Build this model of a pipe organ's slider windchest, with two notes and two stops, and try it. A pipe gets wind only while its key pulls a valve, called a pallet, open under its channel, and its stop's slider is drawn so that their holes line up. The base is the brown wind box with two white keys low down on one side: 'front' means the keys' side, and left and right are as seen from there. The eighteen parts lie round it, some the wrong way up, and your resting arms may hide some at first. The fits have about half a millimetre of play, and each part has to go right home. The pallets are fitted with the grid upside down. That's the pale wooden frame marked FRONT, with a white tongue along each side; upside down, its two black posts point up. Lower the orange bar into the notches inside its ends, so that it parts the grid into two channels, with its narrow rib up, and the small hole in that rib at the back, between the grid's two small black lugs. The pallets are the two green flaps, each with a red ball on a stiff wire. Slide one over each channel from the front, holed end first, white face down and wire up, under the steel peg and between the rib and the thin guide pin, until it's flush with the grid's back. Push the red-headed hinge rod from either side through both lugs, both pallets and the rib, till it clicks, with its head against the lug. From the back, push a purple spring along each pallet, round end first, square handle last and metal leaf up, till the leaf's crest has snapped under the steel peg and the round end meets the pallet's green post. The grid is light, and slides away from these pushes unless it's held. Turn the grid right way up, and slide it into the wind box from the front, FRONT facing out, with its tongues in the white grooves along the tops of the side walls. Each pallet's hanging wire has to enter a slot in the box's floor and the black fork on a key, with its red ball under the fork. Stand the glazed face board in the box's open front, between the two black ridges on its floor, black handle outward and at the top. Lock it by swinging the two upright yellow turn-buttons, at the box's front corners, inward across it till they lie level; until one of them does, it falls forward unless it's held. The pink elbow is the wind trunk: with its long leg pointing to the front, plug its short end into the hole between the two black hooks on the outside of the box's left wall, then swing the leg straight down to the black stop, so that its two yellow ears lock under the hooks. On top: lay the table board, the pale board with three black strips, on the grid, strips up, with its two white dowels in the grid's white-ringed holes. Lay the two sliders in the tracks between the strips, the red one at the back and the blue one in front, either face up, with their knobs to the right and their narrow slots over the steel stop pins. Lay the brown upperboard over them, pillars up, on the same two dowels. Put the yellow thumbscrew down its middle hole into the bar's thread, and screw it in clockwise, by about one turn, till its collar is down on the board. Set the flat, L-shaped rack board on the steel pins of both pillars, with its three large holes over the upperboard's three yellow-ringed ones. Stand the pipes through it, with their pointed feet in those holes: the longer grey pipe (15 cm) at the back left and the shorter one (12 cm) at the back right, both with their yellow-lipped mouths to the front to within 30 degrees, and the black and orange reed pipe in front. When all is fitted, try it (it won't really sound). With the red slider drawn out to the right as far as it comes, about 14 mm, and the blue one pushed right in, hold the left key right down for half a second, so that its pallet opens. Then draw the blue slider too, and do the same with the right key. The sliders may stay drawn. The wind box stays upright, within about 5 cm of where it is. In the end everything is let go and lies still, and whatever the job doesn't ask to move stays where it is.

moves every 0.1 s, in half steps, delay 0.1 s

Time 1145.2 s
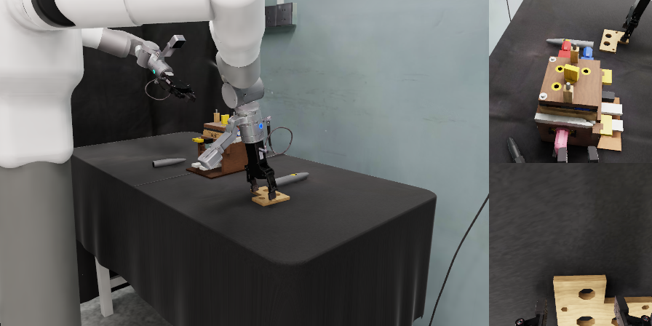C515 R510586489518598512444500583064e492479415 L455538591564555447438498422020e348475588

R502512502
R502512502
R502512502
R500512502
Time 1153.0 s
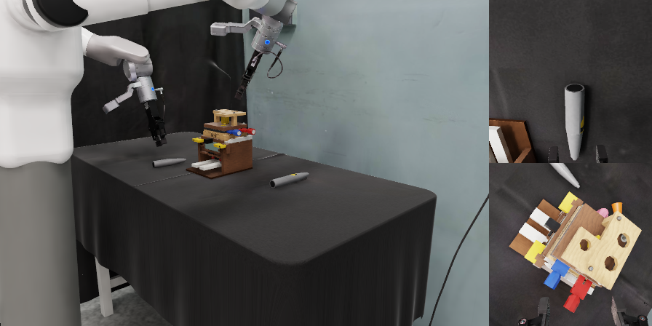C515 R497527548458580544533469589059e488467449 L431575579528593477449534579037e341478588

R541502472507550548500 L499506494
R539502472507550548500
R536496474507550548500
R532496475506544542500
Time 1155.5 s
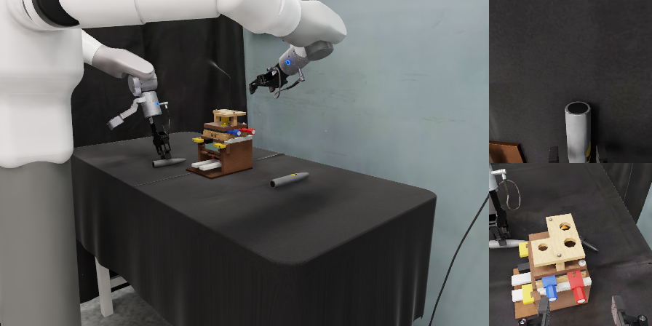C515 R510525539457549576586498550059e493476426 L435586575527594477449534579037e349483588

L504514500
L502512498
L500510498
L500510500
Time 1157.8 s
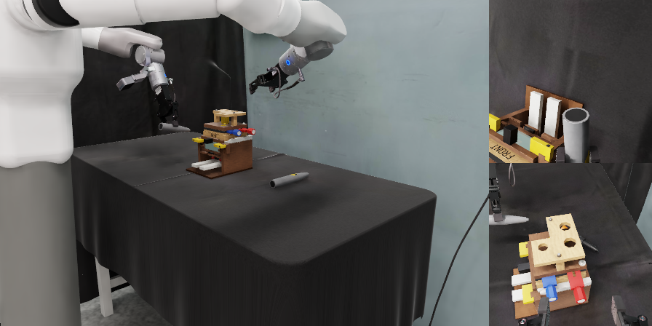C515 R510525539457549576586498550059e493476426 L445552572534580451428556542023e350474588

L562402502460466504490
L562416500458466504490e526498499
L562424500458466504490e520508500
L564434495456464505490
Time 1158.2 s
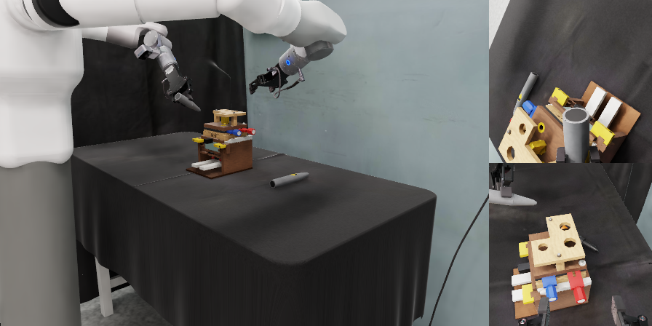C515 R510525539457549576586498550059e493476426 L456536571544566439421561508023e354471588

L564442493456466505490
L561450492456466505490
L562458494456466505490
L561464492456466505490
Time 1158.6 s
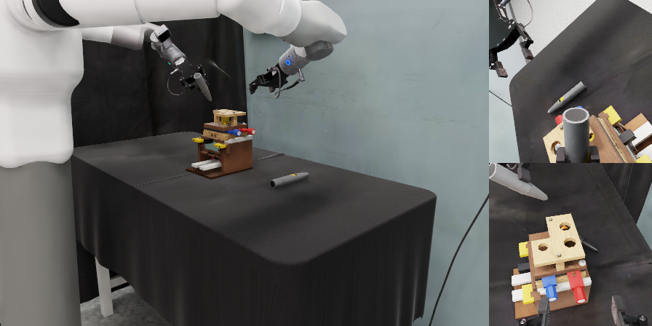C515 R510525539457549576586498550059e493476426 L471523570561544434423552463023e358474588

L561470492454466505490
L557478490454466505490
L555486490456466505490
L551498489456466505490
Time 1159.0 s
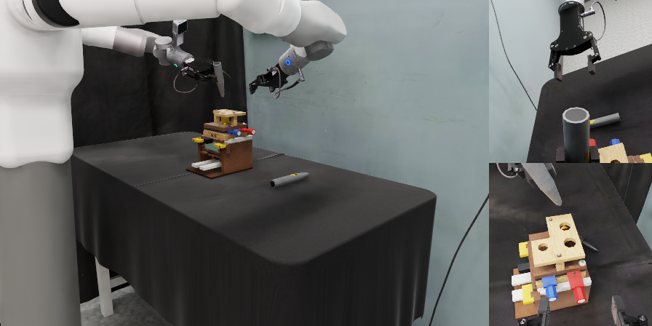C515 R510525539457549576586498550059e493476426 L483518570577525441436531430023e359478588

L549506487454468505490
L537522486460474506490
L527530489466476503490e502544496
L515532492476484502490e498540496
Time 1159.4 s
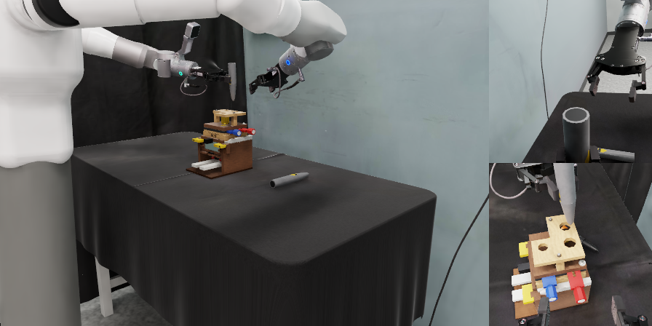C515 R510525539457549576586498550059e493476426 L492522569588513454453507412023e360484587

L505530493484490502490
L504514500492494501490
L502502496
L502494498
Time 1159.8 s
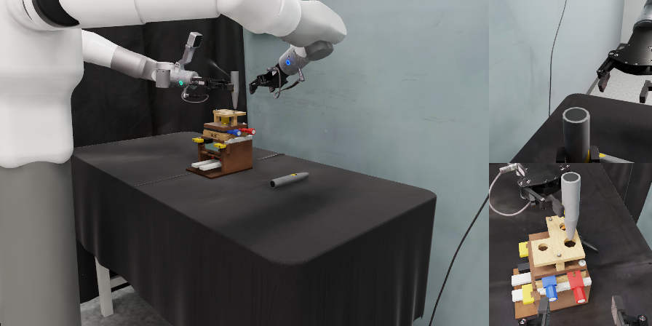C515 R510525539457549576586498550059e493476426 L492526568590511457457500410023e360488587

L502494498
L502494498
L502496498
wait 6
L498502500
L496506502
L496510502
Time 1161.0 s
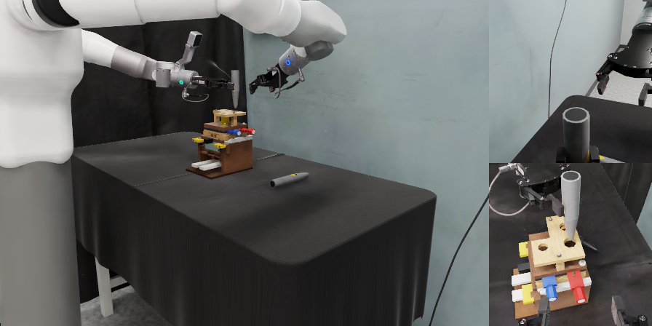C515 R510525539457549576586498550059e493476426 L492525568590510457457500410023e360489587

L496514502
L496518502
L498520500
L498518500
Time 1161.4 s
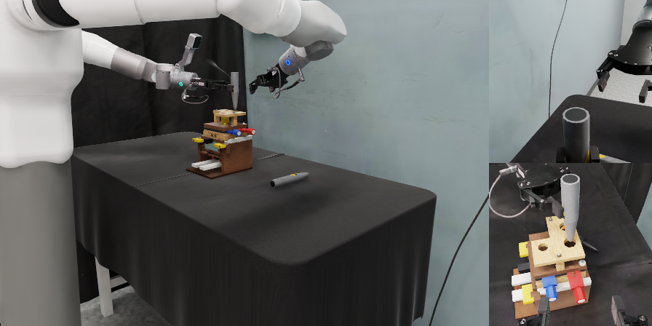C515 R510525539457549576586498550059e493476426 L492527568590510457457500410023e360489586

L498518500
L498518500
L498518500
L498516500
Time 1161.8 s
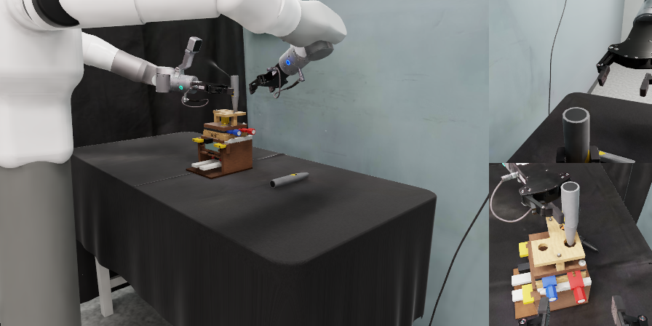C515 R510525539457549576586498550059e493476426 L492530568590510457457500410023e361491586

L498518500
L498518500
L498518500
L498518500
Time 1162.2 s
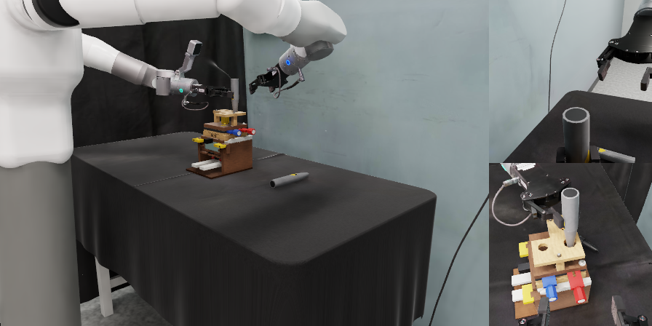C515 R510525539457549576586498550059e493476426 L492532568590510457457500410023e361492586

L498516498
L498518500
L498518500
L498518500
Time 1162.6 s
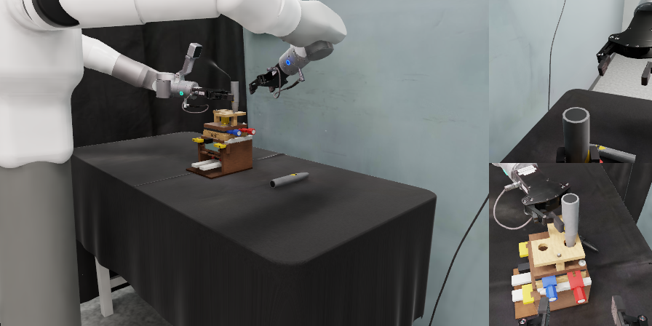C515 R510525539457549576586498550059e493476426 L492534568590510457457500410023e362493585

L498516500
L498516500
L498516500
L498516498
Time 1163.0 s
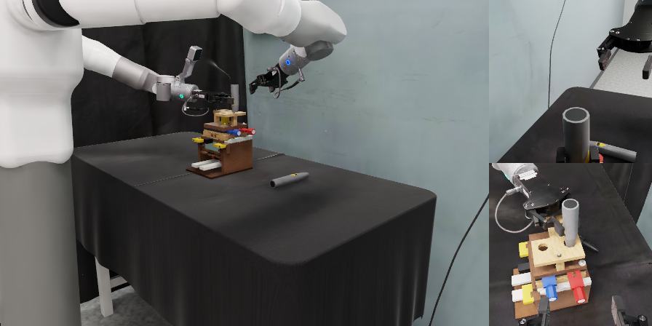C515 R510525539457549576586498550059e493476426 L492537568590510457457500410023e362494585

L498516500
L498516500
L498512500
L498512500
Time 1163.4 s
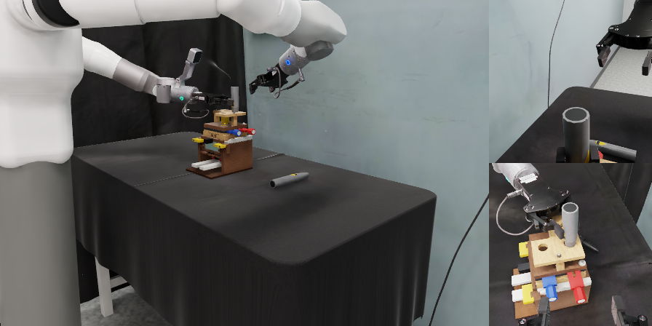C515 R510525539457549576586498550059e493476426 L492538568590510457457500410023e363494585

L498512500
L498512500
L500500500500500500490
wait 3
L500500500
L500496500
L498496500
L498496500498500502490
hold
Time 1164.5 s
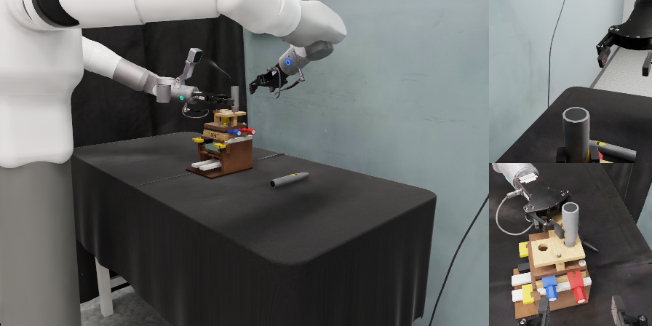C515 R510525539457549576586498550059e493476426 L492538568590510457457500410023e363494585

hold
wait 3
L498500502
L498500504502498500490
L498504502
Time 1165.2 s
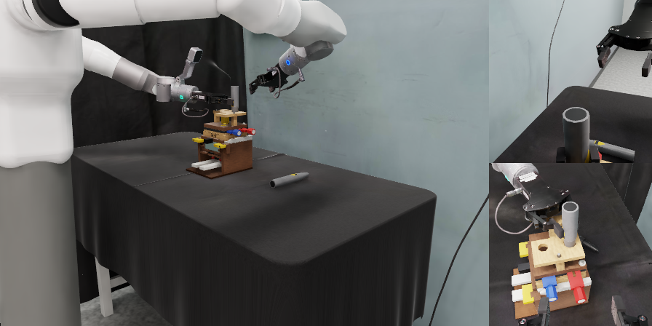C515 R510525539457549576586498550059e493476426 L492537568590510458457499410023e363494585

L498510500
L498514500
L500518500
L500514498
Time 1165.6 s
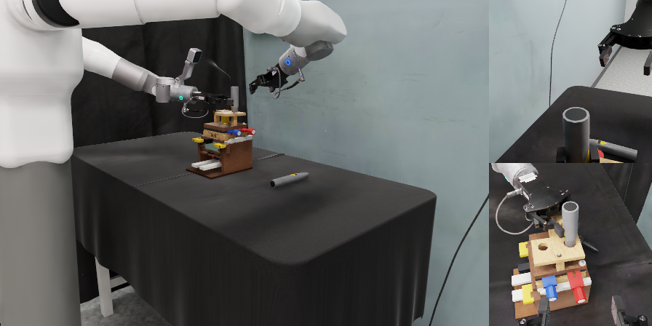C515 R510525539457549576586498550059e493476426 L492538568590510458458500409023e362494585

L498510500
L498506500
L500506500
L500506500
L498506500
L500504500
L500504500
L500504500
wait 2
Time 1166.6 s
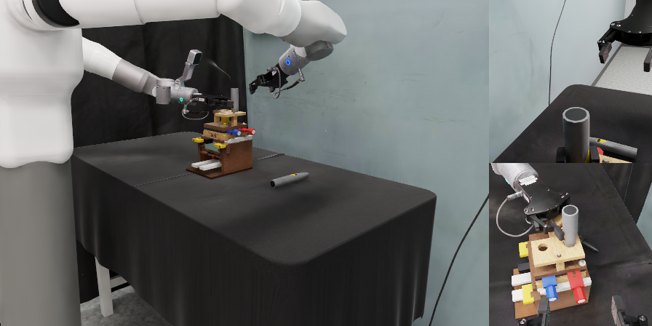C515 R510525539457549576586498550059e493476425 L492539568590510458458500409023e363495585

hold
R502512496500508500479 L498500502500500500514
R505526491500516500479 L498498502500500500510
R506548479496530502486 L498498502500500500508
R507562473494540503500 L500496500
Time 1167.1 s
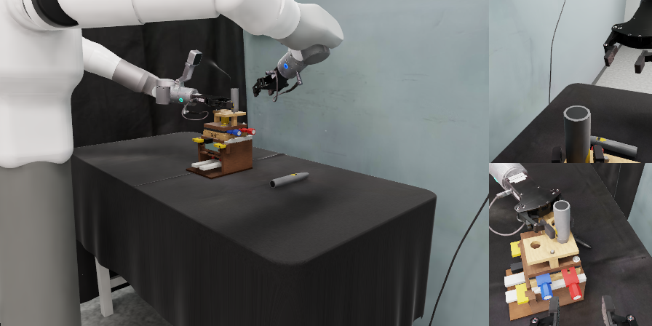C515 R512528539465549580591498542040e493477421 L492540568590511458458500409031e363495585

R504576463494552503500 L500496500
R504584461494562505500 L500496498
R497590454492566505500 L488486505
R495590450492566505500 L475476511
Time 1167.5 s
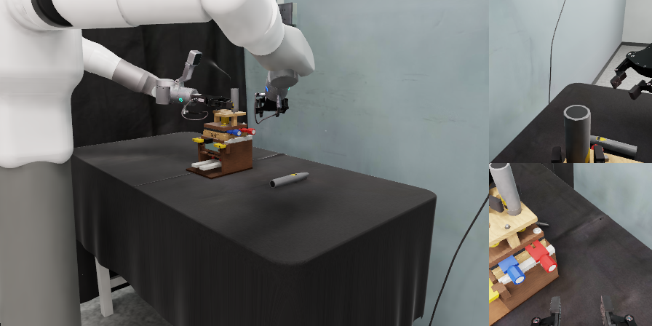C515 R516543532500551586600499500038e491481407 L491539568590511458458500409032e362494585

R489588451494564505500e489544473 L456466523
R491590451492566505500e493552495 L445458528
R490586457495562507500 L422476540500496500500
R490582465495558507500 L402494546498492500500
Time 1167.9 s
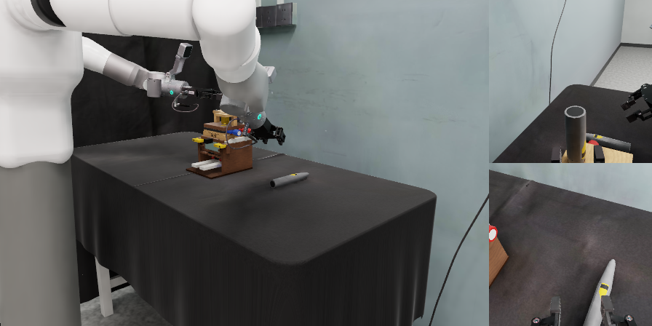C515 R518562520545555570584500446038e489490404 L480532574590510458458500409032e350490587

R496574482494546505500 L394530547496490500500
R502566500496534504500 L396552545496490500500
R509550507498522502500 L407556538496492502500
R509536511498512500500 L421540534496492502500e444512486
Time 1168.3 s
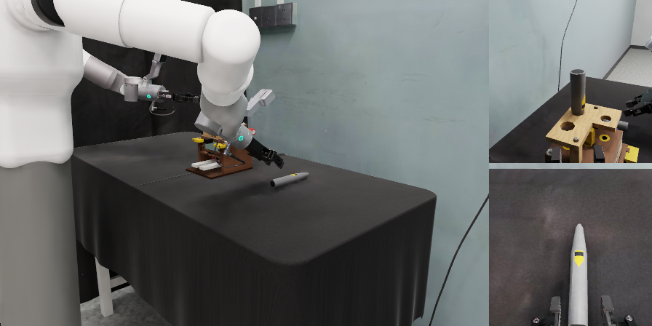C515 R520576518561558554566500425038e490498413 L459540583593510464464498407032e336490586

R505518508 L444524526498494500500e459510488
R500506504 L460516518
L481506508
L495500507
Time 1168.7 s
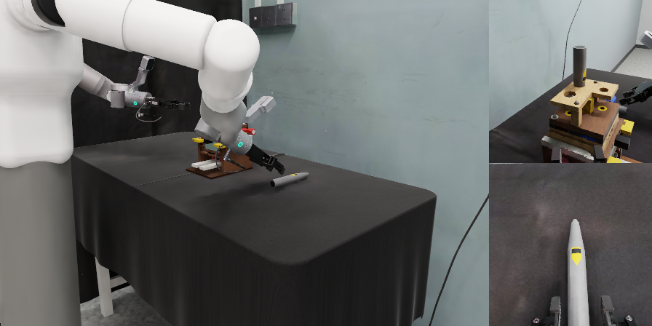C515 R521578519562558552565499424038e490500416 L451544587594510466466497406032e329491584

hold
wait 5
R507512505
R513526513
R516532516
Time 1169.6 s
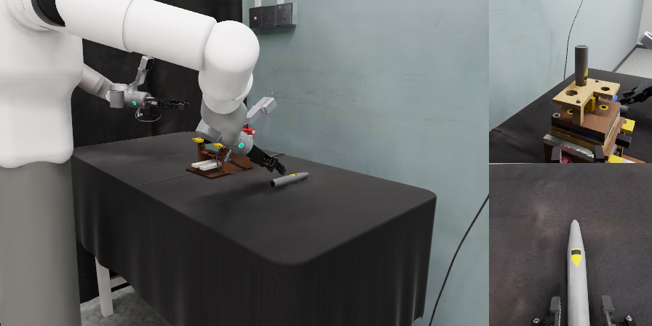C515 R522580520562558552564499423038e490501418 L451543587594509466466497406032e329491584

R513530513
R509524511
R507518509
R507516507
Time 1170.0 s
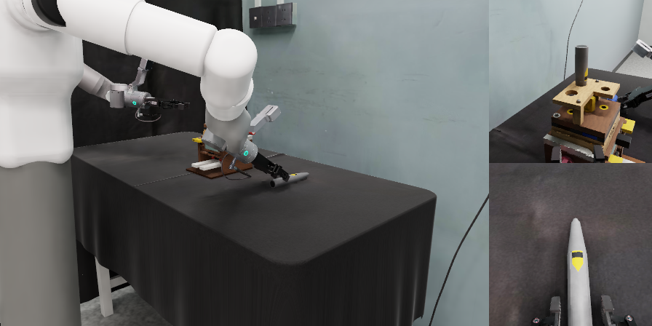C515 R524585522562558552564499423038e489504421 L451543587594509466466497406032e329491584

R507514505
R502508504
R502508504
R505510506
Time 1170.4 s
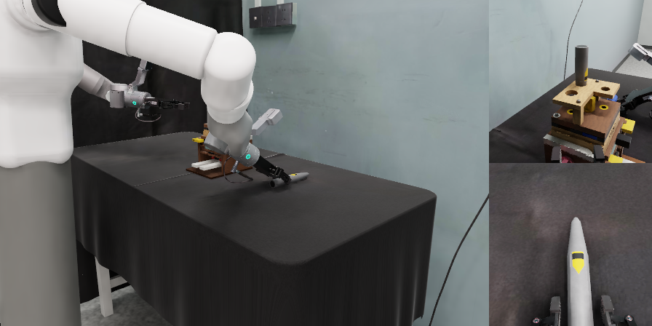C515 R526587523563558552564499423038e489505422 L451543587594509466466497406032e329491584

R502508504
R500506504
R500506504
R500504502500500500462
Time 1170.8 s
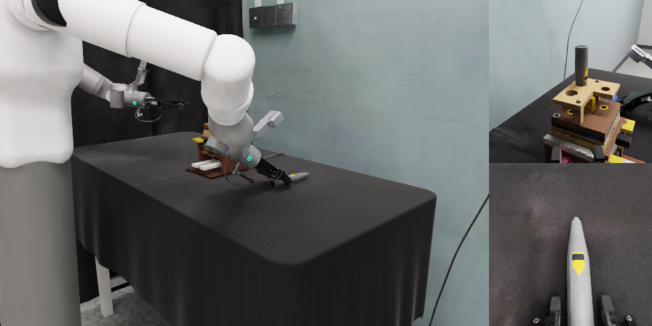C515 R526588524563558552564499423038e489505423 L451543587594509466466497406032e329491584

R500502502500500500462
R500500502500500500475
R498500500500500500478
R498500500500500500478
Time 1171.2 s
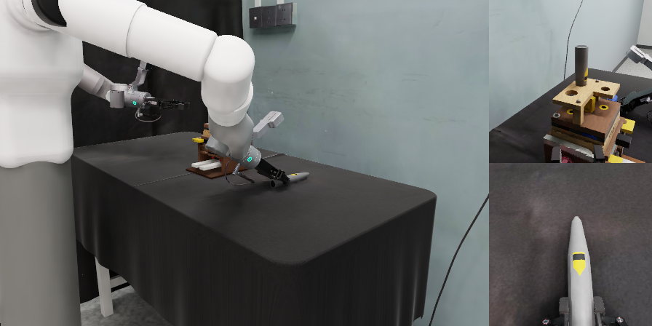C515 R526588524563558552564499423023e489505423 L451543587594509466466497406032e329491584

R498500500500500500478
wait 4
R500480500
R500460502502498500490
R503430508513484489490
R499414510520470480490
R493406511522460478490
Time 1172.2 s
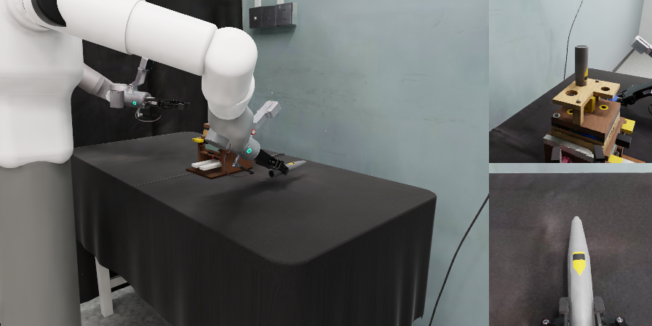C515 R525579526560552560571500429023e489502419 L451543587594509466466497406032e329491584

R490396517523456473490
R488394521521456472490
R482402524519454470490e493480456
R483406528517452468490e495486468
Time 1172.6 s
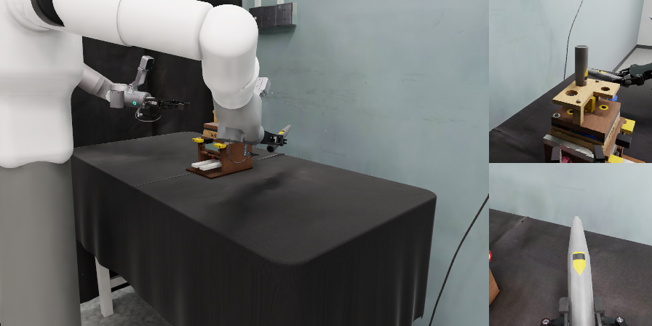C515 R519556532540527588592492461023e490495408 L451543587594509466466497406032e329491584

R487412528515454468490
R487416529513454467490
R485416534510454465490
R484424536506456463490
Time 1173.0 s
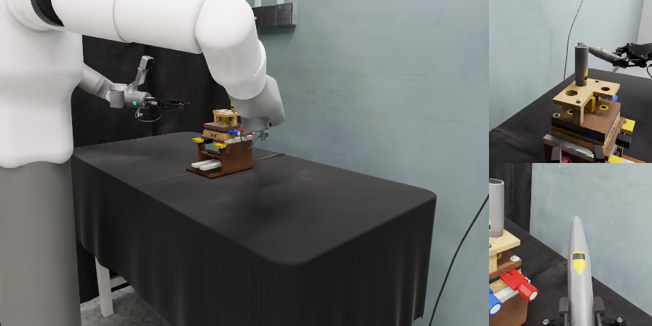C515 R514540538510513599596473494023e490492407 L451543587594509466466497406032e329491584

R482426538506456463490
R480432538504454461490
R482436540500456460490
R482440542498458458490
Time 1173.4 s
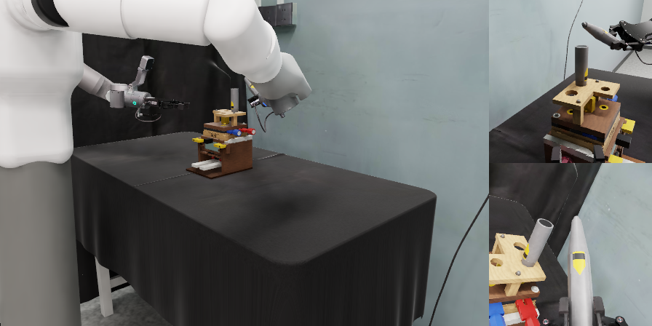C515 R508528545480513597582448524023e492488415 L451543587594509466466497406032e329491584

R480440542497460456490e508480561
R480446542495462454490e505478566
R480448542495462454490
R478454542491464453490
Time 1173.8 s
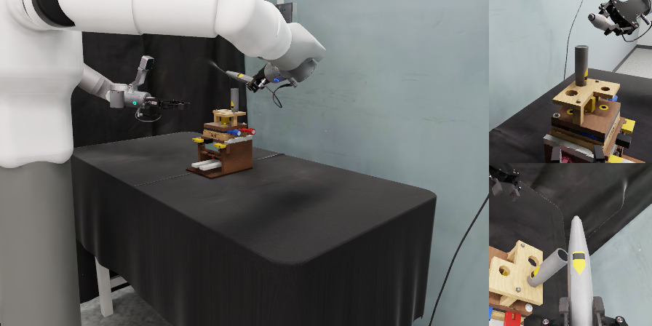C515 R502519553458527586551428548023e493483428 L451543587594509466466497406032e329491584

R478456544491468451490
R478460544489470449490
R478468542487472447490
R478470542486474445490
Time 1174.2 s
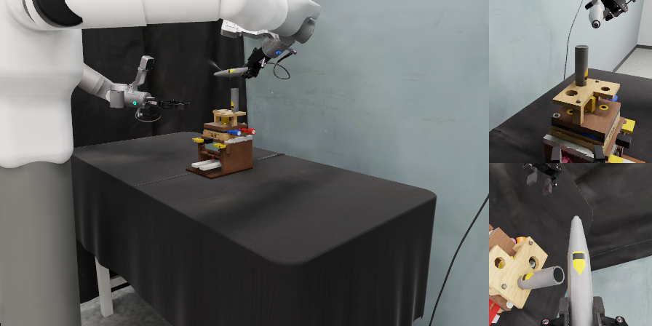C515 R497513561454551572511422562023e490474444 L451543587594509466466497406032e329491584

R478472540486476445490
R478474538484480445490
R478478538484482443490
R478484538484486443490
